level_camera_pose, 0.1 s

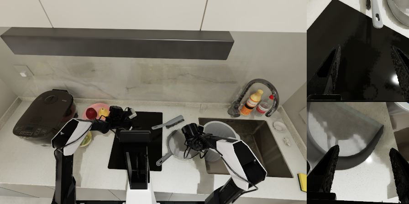R 225 830 368, 18 90 40, 90 1 -43, 64. L -97 823 505, 72 58 38, 48 -2 -88, 64. Camera 989, 0 77 63, 100 0 0
R556707342518590540590501457064 L476706376572558538548498412064

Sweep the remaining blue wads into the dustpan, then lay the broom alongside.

R567706344517588545592501462065 L471704377567564536548499412065
